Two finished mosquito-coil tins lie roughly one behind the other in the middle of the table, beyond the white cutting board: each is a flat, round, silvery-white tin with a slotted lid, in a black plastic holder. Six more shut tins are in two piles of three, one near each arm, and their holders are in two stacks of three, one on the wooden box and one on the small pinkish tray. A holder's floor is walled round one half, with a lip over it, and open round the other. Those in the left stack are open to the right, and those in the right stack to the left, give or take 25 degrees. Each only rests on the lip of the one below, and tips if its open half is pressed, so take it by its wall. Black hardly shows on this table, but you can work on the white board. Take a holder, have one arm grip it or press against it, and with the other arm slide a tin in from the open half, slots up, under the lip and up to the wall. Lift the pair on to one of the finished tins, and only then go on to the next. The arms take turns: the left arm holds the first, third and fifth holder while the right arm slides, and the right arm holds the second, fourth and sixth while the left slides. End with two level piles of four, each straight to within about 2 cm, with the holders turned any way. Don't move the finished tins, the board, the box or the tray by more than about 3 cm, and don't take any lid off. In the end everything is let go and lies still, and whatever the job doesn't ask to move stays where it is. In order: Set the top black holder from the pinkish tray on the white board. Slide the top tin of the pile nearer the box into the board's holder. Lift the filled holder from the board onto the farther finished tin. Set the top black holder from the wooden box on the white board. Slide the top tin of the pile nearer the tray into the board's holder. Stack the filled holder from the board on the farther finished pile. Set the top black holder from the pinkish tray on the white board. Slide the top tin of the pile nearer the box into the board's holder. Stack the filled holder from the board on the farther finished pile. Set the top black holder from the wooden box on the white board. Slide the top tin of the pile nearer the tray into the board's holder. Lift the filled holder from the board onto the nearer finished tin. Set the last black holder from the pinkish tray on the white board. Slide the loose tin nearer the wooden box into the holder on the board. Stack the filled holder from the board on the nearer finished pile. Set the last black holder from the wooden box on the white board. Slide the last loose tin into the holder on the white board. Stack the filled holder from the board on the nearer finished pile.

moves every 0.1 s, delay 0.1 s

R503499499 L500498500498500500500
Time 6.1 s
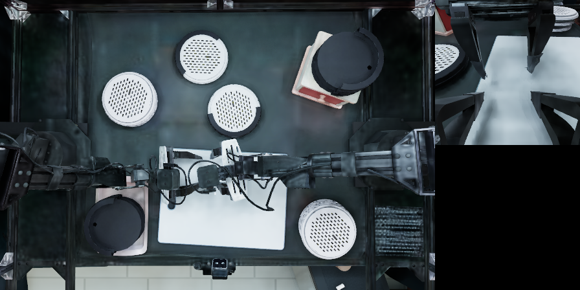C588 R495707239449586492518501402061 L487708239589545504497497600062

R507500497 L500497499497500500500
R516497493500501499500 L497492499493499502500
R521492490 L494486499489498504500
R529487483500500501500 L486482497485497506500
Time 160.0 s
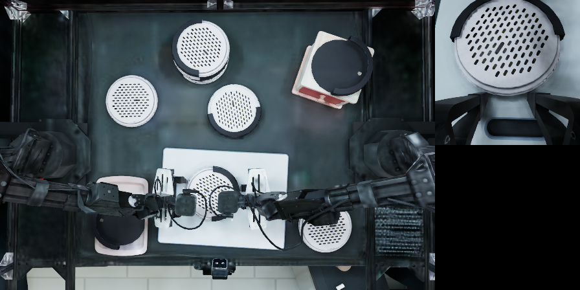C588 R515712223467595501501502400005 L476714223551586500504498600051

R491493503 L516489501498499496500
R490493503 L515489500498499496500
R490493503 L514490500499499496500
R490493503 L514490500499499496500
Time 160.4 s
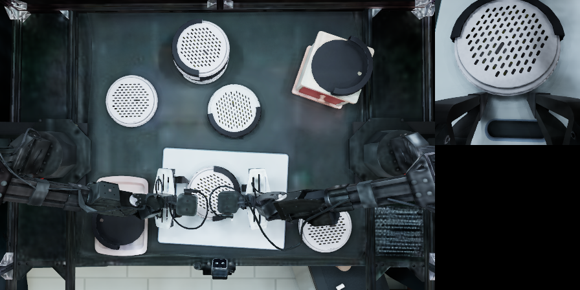C588 R515712223469595502501502400005 L476714223551586499504498600051

R489493503 L514490500499500496500
R489493503499501503500 L514490500499500496500
R489493503 L514490500498499496500
R488493503500500503500 L513489501498499496500
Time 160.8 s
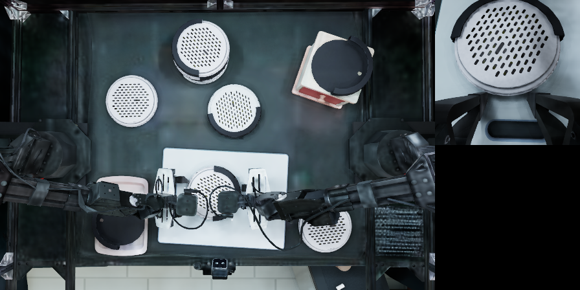C588 R515712223469595502501502400005 L477714223551586500504498600051

R487493504 L513487500498500496500
R486486511500500503500 L514479507499499496500
R487480517499499503500 L515470513499498496500
R492469530499499503500 L520458524498497496500
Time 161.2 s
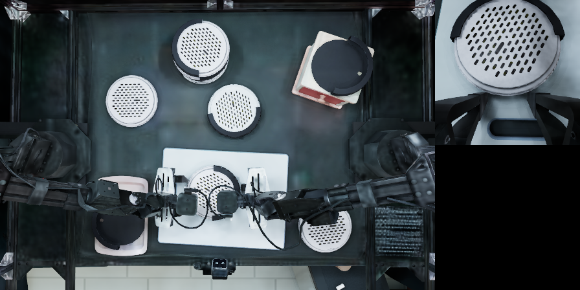C588 R515711224470595502502502400005 L476713225550586500504498600051

R497458539499499504500 L524451533498496495500
R499462544499499505500 L527456537497494494500
R501472545499499505500 L528463538497494493500
R501480541499498504500 L528468537497495493500
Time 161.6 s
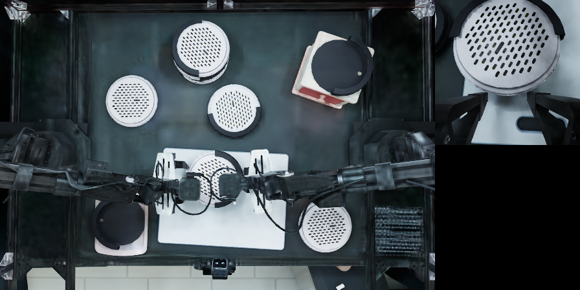C588 R517702237470595500505502400005 L478704236548588502501497600051

R502485541500498504500 L529472538498495493500
R503490541500498504500 L530475538498495492500
R501492538500498504500 L529478537499496492500
R502493538499498503500 L529481539499496492500
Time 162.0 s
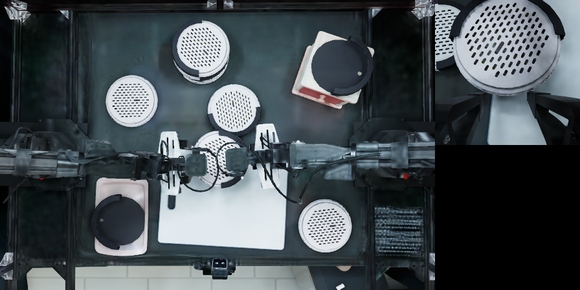C588 R520700251469595500508502400005 L481701248548588503497499600051

R502494538499498503500 L530482539500496493500
R502494536499498503500 L529482538500496493500
R501494536499498504500 L529482539500496492500
R501495535499497504500 L528483538500496493500
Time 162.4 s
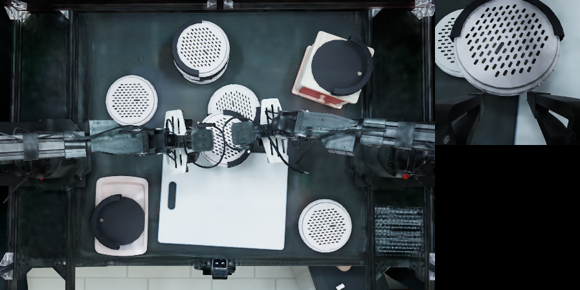C588 R524700265470595498512502401005 L485701261548588504493499600051

R500494532499498504500 L527483536501496493500
R497495519499499503500 L524483525501498493500
R495498513499499503500 L522486520501499493500
R493500512500498503500 L520490519501498494500
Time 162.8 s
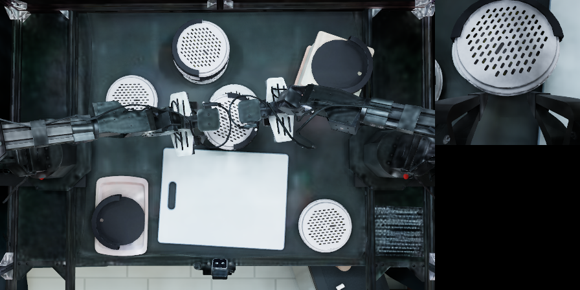C588 R527699276469595498514502401005 L488700271549587505490500599051

R493502513500498503500 L521490520501498494500
R493502511 L520490519501498494500
R492502509 L519489517501498493500
R491500505 L518487513502499493500
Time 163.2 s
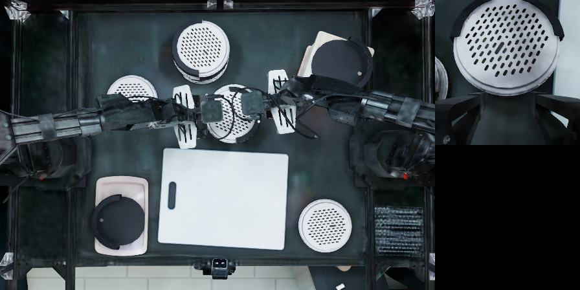C588 R528701281469595497515502401005 L490702275548587505489500599051

R490501503 L518487511502499493500
R490503502 L517489511502499494500
R490504503 L518490513502499494500
R491503503 L518490512502499494500
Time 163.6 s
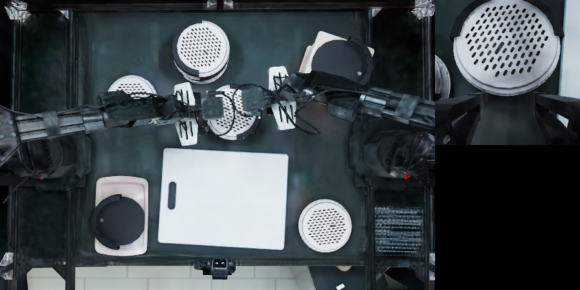C588 R528702283469595497515502401005 L490704277548587506488500599051

R491502501499498502500 L518488511502499493500
R490500500499499503500 L518486509502499493500
R490499498 L517484507502499493500
R489498497 L517483507502500493500
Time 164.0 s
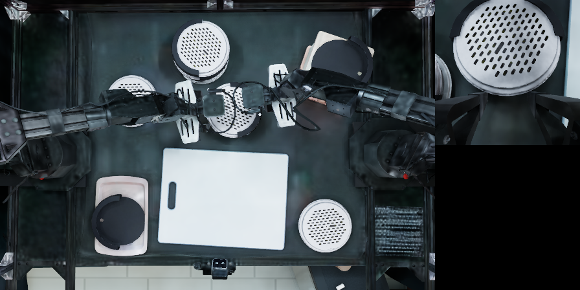C588 R529704285469595497516502401005 L491705278548587506487501599051

R489498496 L517484507502500493500
R490499496 L516484506502500494500
R489498496 L517484506502499493500
R489498496 L517484506502499493500
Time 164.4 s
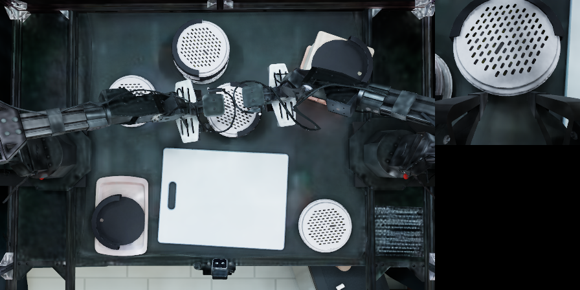C588 R529704285469595497516502401005 L491705279549587506488501599051

R489499496 L517484506502499493500
R491504497 L518488508502499494500
R491506499 L519492509502499494500
R493509499 L518494509502499493500
R495511498 L517494508502500493500
R502510498 L505495503502500493500
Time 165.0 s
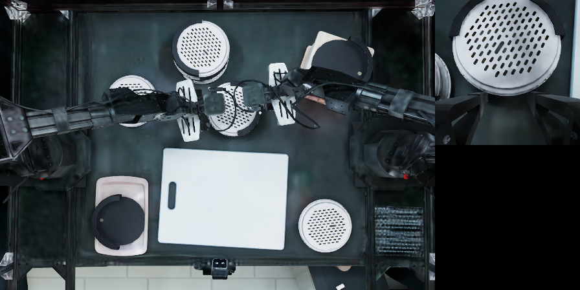C588 R529706286468595497516502401005 L491708280548587506487501599051

R510510498 L491499499502500493500
R511506496 L486496496502499495500
R512502494 L484493496501497498500
R511500485 L478491491500497500500
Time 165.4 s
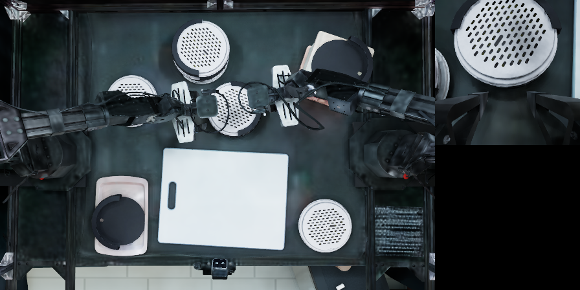C588 R532708285467594497517502401005 L487709279551585507487500599051

R512499478499501500500 L471490485500497501500
R508499480 L478492487
R509499476500500500540 L478492486501498502511
R511498473500500500540 L472493484500497503511
